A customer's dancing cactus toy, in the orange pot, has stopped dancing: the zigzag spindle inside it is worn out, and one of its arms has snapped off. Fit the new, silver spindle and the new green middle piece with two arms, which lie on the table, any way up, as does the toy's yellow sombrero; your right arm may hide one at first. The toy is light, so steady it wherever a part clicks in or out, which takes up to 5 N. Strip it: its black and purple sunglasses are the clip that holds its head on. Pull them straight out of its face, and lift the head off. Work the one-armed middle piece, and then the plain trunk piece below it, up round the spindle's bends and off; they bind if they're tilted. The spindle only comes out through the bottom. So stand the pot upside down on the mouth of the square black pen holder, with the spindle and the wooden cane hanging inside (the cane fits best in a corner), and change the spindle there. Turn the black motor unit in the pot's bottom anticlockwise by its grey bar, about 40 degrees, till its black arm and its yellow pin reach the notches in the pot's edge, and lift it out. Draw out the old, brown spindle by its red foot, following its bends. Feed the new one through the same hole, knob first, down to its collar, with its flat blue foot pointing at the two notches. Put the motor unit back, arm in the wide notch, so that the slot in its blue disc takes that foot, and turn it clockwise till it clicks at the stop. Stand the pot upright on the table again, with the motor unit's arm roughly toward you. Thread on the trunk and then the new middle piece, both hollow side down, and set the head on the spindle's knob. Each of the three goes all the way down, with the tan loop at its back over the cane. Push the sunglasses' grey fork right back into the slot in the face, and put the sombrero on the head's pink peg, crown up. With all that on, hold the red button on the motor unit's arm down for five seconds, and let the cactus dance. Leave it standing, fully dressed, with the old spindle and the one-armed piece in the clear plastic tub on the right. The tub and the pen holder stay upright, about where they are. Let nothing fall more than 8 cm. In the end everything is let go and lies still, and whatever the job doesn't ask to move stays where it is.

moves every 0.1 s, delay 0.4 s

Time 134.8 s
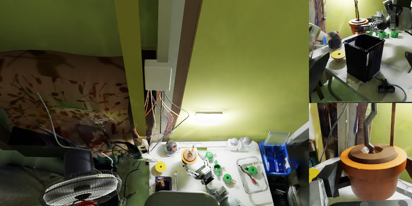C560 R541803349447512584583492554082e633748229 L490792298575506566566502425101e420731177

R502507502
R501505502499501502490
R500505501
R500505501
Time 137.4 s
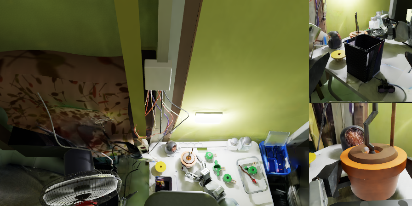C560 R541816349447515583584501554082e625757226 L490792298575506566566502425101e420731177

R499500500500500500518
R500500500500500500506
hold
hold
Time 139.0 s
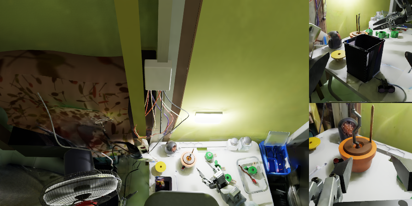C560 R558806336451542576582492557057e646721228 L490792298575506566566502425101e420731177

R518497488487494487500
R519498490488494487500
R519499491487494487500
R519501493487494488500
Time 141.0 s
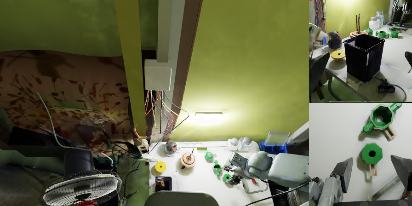C560 R590810323491599508552498585057e634659282 L490792298575506566566502425101e420731177

hold
hold
R499515500
R498529501
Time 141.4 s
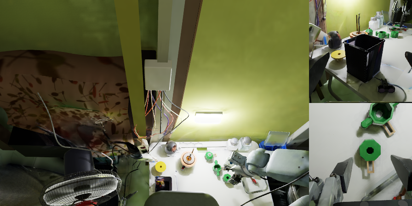C560 R592811323494600505550499586057e630658288 L490792298575506566566502425101e420731177

R498522500
R499516501
R498516504
R499514502
R499508502
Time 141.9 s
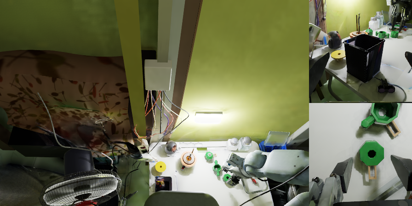C560 R591818323494600505551499586057e630662292 L490792298575506566566502425101e420731177

R500503502
hold
R500500502500501500460
R500500501500501500460
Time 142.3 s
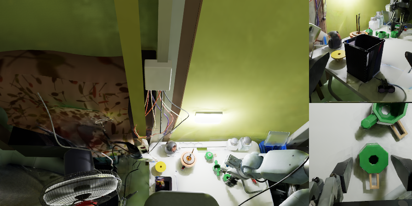C560 R591823323494600505551499586057e629667295 L490792298575506566566502425101e420731177

R500500501500500500460
R500500501500500500462
R500500500500500500462
R500500500500500500462
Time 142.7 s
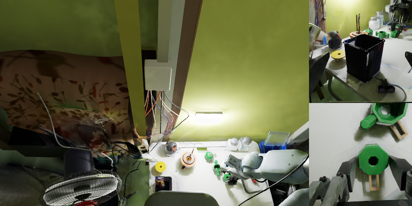C560 R591824323493600504551499586042e629667295 L490792298575506566566502425101e420731177

R496483501500497500490
R493465503500494500490
R494474504501495500490
R498492501e495491500
R500500497e496497503
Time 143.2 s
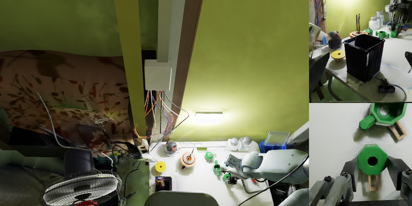C560 R591823324494600504551499586039e629666295 L490792298575506566566502425101e420731177

hold
hold
hold
R491492504500492500490
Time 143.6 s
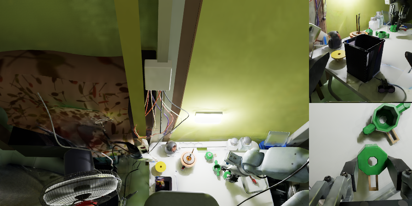C560 R589815324494600504546499589039e627660293 L490792298575506566566502425101e420731177

R483484508500484500490
R477479512500481500490
R478480511500481500490
R478480511500481500490
R478480511500481500490
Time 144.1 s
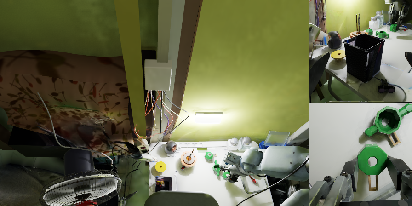C560 R587813325494600504539499592039e625658294 L490792298575506566566502425101e420731177

R478480512501481500490
R479480513501481499490
R479480512500481499490
R478480513501481500490
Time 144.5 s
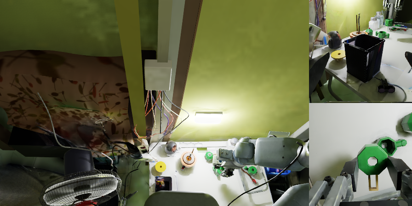C560 R577804329493600501508500600039e615650298 L490792298575506566566502425101e420731177

R479480513501481500490
R479480512500481500490
R478479513501481500490
R479480514501481500490
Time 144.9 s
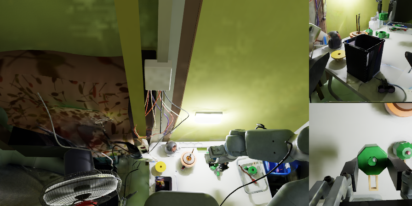C560 R568796333493600499481500598039e607644300 L490792298575506566566502425101e420731177

R478480513500480500490
R479481513501481499490
R477487514501481500490
R477493513500482500490
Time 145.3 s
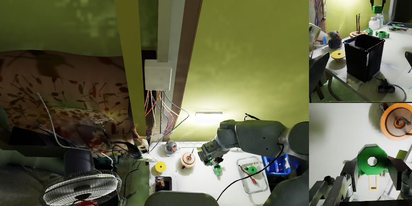C560 R560788336494600497454500589039e599639301 L490792298575506566566502425101e420731177

R486497509500489500490e499507508
R488501507500491501490e503510508
R487504507500491501490
R486504507500491500490
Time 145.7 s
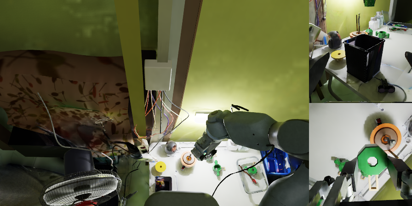C560 R552783340495600496433500575039e593638303 L490792298575506566566502425101e420731177

R489503506500493500490
R493502504500495500490e506510506
R496504502e510512505
R496505502500499501490
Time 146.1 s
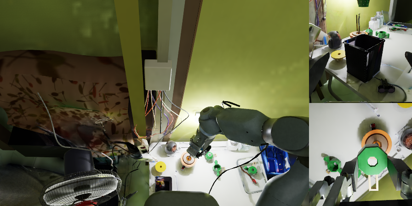C560 R546784343495600495422499563039e592641307 L490792298575506566566502425101e420731177

R497506501
R497506502500498500490
R497507502
R497504502e507509504
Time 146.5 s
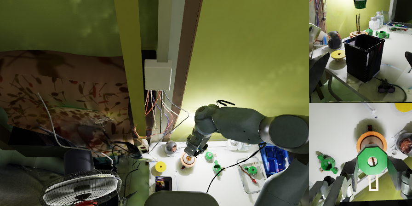C560 R544785344495600495419499559039e592644309 L490792298575506566566502425101e420731177

R499502501e508508502
hold
hold
hold
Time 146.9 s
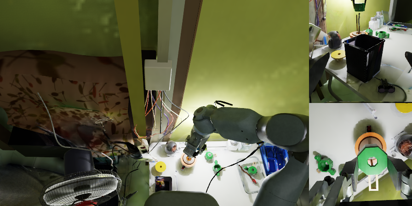C560 R543787345495600495418499558039e592645310 L490792298575506566566502425101e420731177

R501502502500499500490
R502504504500498500490
R501504503
R501505501
R500506500e505508503
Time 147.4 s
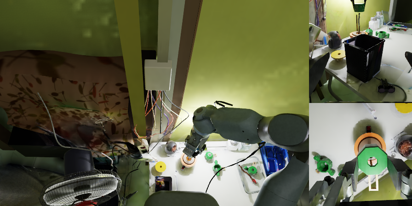C560 R543788345495600495418499557039e593647311 L490792298575506566566502425101e420731177

R500507499e506509504
R499507500
R500504500
R500504501
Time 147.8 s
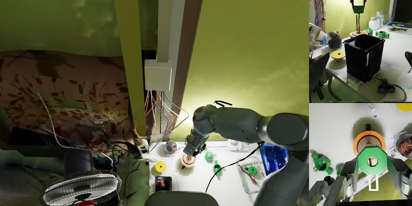C560 R543789346495600495417499556039e594648312 L490792298575506566566502425101e420731177

R500506501
R500507500
R500507500
R501507500e504508503
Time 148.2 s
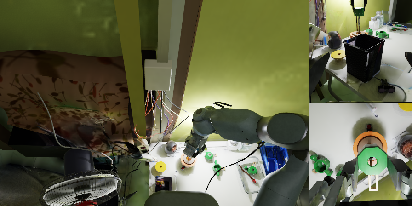C560 R543791345495600494417499556039e595651313 L490792298575506566566502425101e420731177

R501508500e505509503
R500507499
R499506500
R499507501
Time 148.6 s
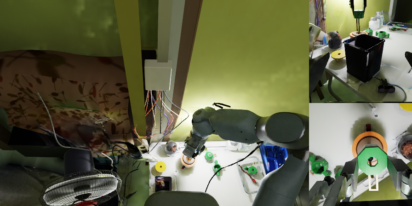C560 R543794346495600495417499556039e595653314 L490792298575506566566502425101e420731177

R500507501
R500507500
R500506500
R502505501
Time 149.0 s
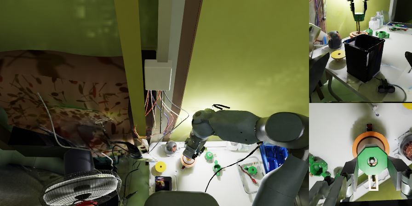C560 R543797345495600494417499556039e596655316 L490792298575506566566502425101e420731177

R503505504
R503505504e505508502
R503505504e505508502
R502505504
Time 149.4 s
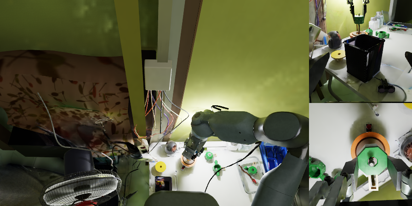C560 R543799345495600494417499556039e595657317 L490792298575506566566502425101e420731177

R502504503
R501505501
R500506500
R500507500
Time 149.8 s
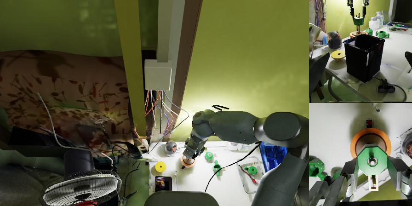C560 R544801347495600495417499556039e596659317 L490792298575506566566502425101e420731177

R500507500
R501507500
R501508500
R501505500
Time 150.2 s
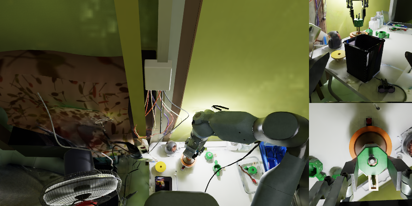C560 R544803347495600494417499556039e596661318 L490792298575506566566502425101e420731177

R500504499
R498505498
R497506496e503507502
R497505495e504507501
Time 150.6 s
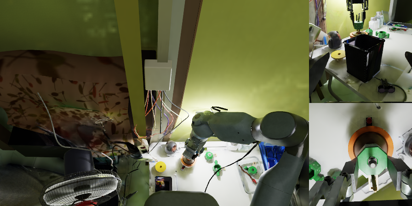C560 R544805347495600494417499556039e596662319 L490792298575506566566502425101e420731177

R497505494
R497505495
R497504496
R498504498
